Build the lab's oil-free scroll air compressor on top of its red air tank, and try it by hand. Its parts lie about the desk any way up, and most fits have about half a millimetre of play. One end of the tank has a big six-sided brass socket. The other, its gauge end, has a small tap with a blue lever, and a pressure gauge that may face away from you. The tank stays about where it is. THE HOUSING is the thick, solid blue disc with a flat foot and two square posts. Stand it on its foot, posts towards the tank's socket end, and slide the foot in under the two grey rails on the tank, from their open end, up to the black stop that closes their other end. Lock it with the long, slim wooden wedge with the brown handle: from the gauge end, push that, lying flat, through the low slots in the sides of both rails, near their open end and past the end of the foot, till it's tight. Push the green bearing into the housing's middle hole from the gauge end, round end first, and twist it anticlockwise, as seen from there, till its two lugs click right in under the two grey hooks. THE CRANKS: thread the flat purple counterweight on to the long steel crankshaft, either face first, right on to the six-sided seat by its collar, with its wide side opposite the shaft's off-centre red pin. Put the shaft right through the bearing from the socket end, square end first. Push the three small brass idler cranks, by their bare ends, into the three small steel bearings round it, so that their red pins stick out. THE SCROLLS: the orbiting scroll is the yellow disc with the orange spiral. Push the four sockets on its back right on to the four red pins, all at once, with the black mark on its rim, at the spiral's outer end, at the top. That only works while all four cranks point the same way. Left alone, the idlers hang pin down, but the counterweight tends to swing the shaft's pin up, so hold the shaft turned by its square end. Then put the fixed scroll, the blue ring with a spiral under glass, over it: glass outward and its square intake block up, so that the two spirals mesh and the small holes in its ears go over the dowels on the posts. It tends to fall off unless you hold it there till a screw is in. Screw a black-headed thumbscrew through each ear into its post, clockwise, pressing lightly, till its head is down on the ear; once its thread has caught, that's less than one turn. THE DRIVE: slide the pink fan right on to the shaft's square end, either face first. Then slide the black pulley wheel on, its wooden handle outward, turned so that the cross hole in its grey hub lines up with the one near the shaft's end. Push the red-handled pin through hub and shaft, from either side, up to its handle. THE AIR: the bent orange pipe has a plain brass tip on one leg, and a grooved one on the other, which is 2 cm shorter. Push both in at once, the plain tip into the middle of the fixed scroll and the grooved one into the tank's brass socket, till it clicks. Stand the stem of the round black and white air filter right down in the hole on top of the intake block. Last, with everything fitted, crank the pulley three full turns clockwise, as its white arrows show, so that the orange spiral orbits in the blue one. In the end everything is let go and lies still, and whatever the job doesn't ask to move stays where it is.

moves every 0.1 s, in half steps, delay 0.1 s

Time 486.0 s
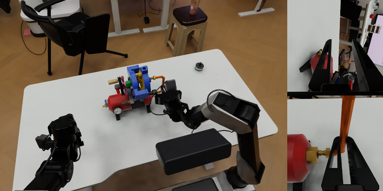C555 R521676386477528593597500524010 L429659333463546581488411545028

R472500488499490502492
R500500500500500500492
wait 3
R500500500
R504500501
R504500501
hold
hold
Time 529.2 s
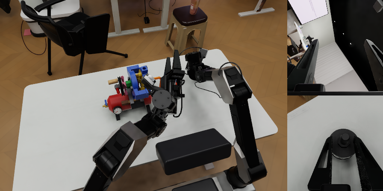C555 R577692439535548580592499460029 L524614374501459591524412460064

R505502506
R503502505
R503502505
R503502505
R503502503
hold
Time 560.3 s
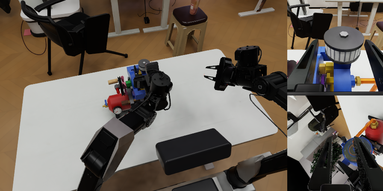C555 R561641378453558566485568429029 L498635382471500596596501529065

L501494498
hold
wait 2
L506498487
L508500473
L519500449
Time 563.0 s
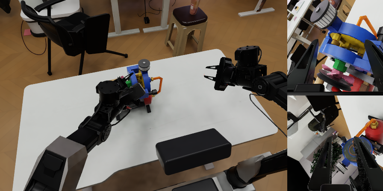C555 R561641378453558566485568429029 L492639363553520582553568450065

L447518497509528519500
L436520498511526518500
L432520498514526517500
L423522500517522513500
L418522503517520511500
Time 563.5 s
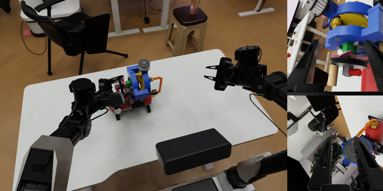C555 R561641378453558566485568429029 L480641361569520570529580448065

L439520503510512507500
L438518505512508508500
L437516500518512510500
L426520503517508507500
L451516504507504504500
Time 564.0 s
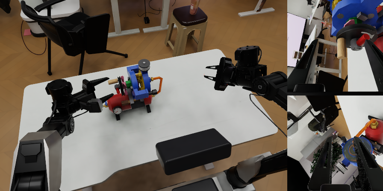C555 R561641378453558566485568429029 L463644360577515562515590460065

L464516510507502504500
L471516514509504505500
L466518517510502503500
L471518514508502502500
L483510508
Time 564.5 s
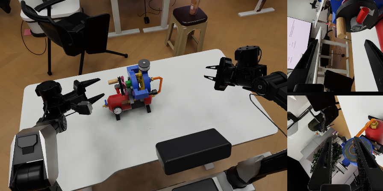C555 R561641378453558566485568429029 L457647362578513561511593466065

L498506508
L507502511
L511504512
L515506513
L516506511
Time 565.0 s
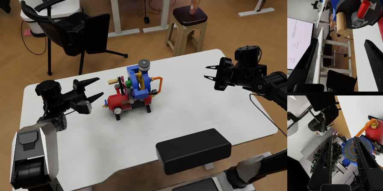C555 R561641378453558566485568429029 L456648364578513561510594468065

L514506510
L508504507
L503504505
L501502502
hold
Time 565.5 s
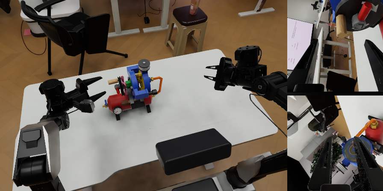C555 R561641378453558566485569429029 L458649366578513561510594468065

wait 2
L512504510498500499467
L522506517498500499467
L526508518500500500480
L521506515
L515504513
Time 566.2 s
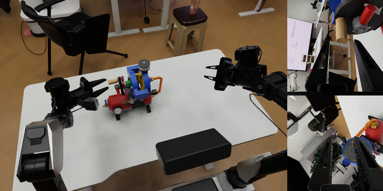C555 R561641378453558566485568429029 L462650369578513561510594467033

L510502509
L510502507
L510502509
L512502510
L510502507
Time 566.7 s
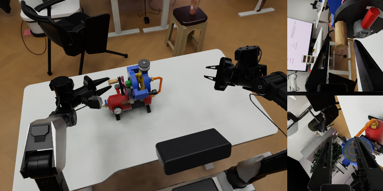C555 R561641378453558566485569429029 L464651371578513561510594467033

L507502504
hold
hold
hold
hold
L500500500500500500467
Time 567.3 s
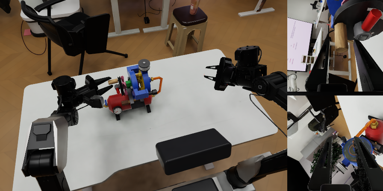C555 R561641378453558566485569429029 L465651372578513561510594467033

L500500500498500499467
L500500500500500500481
L500500500500500500484
L500500500500500500484
L500500500498500499484
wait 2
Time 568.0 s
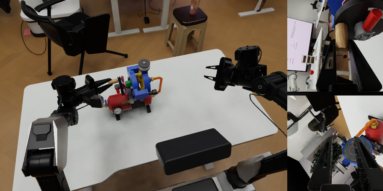C555 R561641378453558566485569429029 L465651372578513561510594467017

hold
hold
L502498494
L502494488
L504496478
L509498471
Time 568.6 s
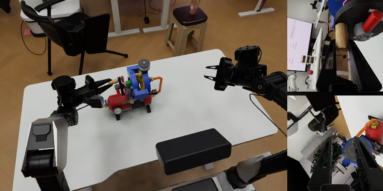C555 R561641378453558566485569429029 L466650371578513561511594467017

L510508465
L511516464
L510528467
L509536471
L505542483
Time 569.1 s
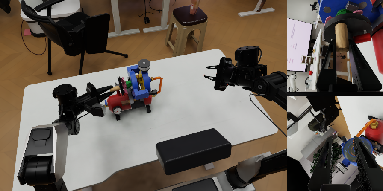C555 R561641378453558566485569429029 L468654364578513561511594467017

L502546492
L498546506
L496548513
L493540525
L489530530
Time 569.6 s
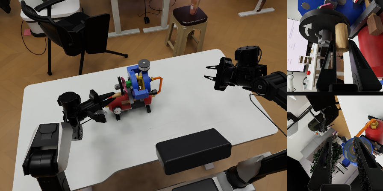C555 R561641378453558566485569429029 L468664364578513561511594466017

L487518538
L486508540
L486496542
L486486540
L488474534
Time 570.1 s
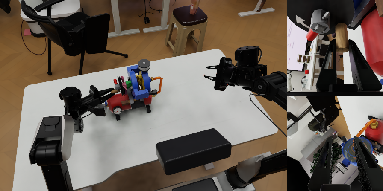C555 R561641378453558566485569429029 L466666372578513561511593466017

L489466530
L492458519
L495454511
L496454499
L499450489
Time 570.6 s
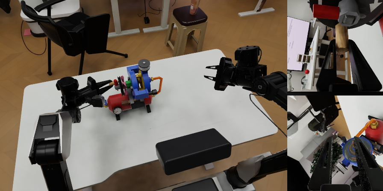C555 R561641378453558566485569429029 L464659378578514561511593465017

L504454478
L507462469
L509474463
L512484460
L513498458
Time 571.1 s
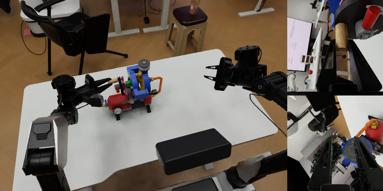C555 R561641378453558566485569429029 L465651372578513561511594466017

L513508456
L511520462
L510530465
L507538477
L505544483
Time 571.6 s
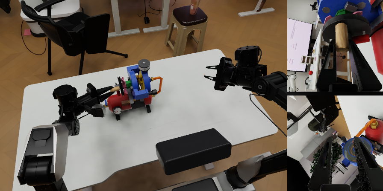C555 R561641378453558566485569429029 L468654363578513561511594467017

L501544496
L498548506
L495544517
L493538525
L488528534
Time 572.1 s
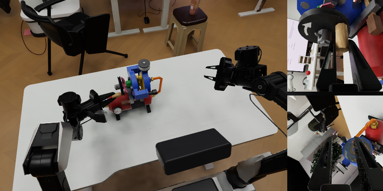C555 R561641378453558566485569429029 L468665364578513561511594466017

L487518538
L486504540
L486494542
L487482538
L488474534
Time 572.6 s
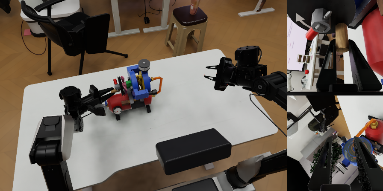C555 R561641378453558566485569429029 L465666374578513561511593466017

L490464526
L492458519
L496454507
L496450499
L500450485
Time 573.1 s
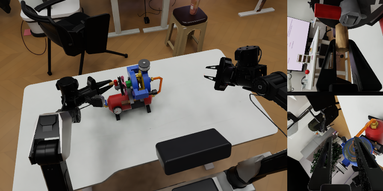C555 R561641378453558566485569429029 L464658377578514561511593465017

L505454476
L508466467
L509476463
L513488458
L513500456
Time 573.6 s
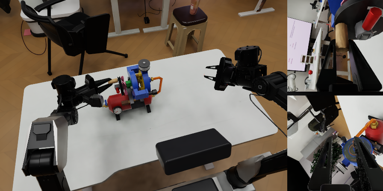C555 R561641378453558566485569429029 L466650370578513561511594467017

L513512458
L511522462
L509532469
L507538477
L503544488
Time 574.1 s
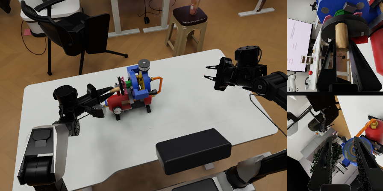C555 R561641378453558566485569429029 L468655362578513561511594467017

L501546496
L497548510
L495544517
L492534527
L490526535
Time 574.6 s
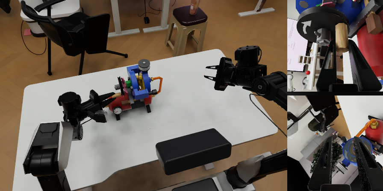C555 R561641378453558566485569429029 L468664364578513561511594466017

L486514540
L486506542
L486490540
L487482538
L488470532
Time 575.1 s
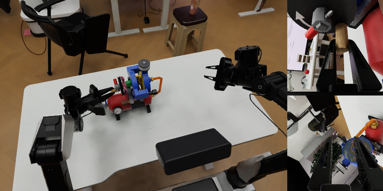C555 R561641378453558566485569429029 L465666373578513561511593466017

L490464526
L492456514
L494454507
L499452496
L502450486
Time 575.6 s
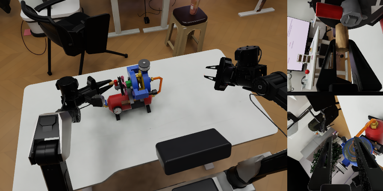C555 R561641378453558566485569429029 L464658377578514561511593465017

L506456473
L508466465
L507480469
L506490479
L505496483
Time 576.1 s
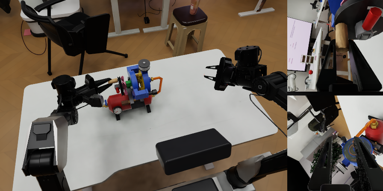C555 R561641378453558566485569429029 L465651372578513561511594466017

L505496485
L505498485
L504500487
L503500490
L502500494
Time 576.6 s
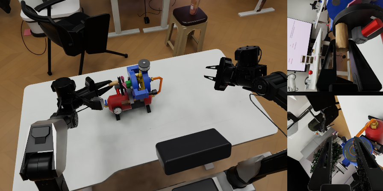C555 R561641378453558566485569429029 L466650369578513561511594466017

hold
hold
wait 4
L500498500502500501514
L500498500502500501514
L498498499500500500512
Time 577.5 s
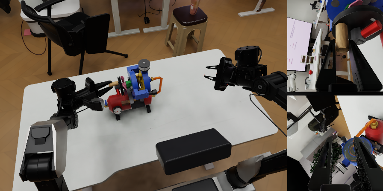C555 R561641378453558566485569429029 L466650368578513561511594467028

hold
hold
hold
hold
hold
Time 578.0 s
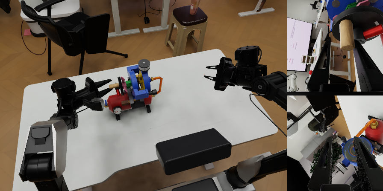C555 R561641378453558566485569429029 L466650368578513561511594467030

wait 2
L495500496
L490498491
L479496485
L474496484
L475498484
L481498486
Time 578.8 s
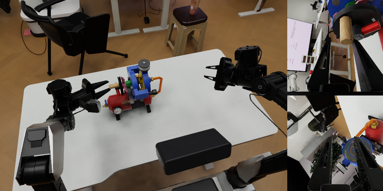C555 R561641378453558566485569429029 L463649366578513561511594467030

L484498489
L488500492
L488500492
L488500492
L486500492
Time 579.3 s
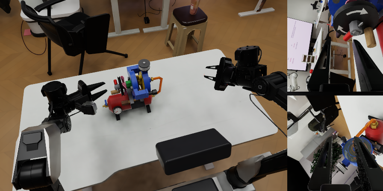C555 R561641378453558566485569429029 L460649363578513561511594467030

L490500493
L493502496
hold
hold
hold
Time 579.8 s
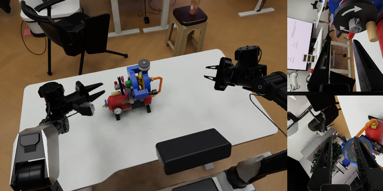C555 R561641378453558566485569429029 L459648362578513561511594467030

hold
hold
hold
hold
hold
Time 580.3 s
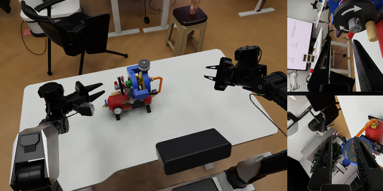C555 R561641378453558566485569429029 L459649362578513561511594467030

hold
hold
hold
hold
hold
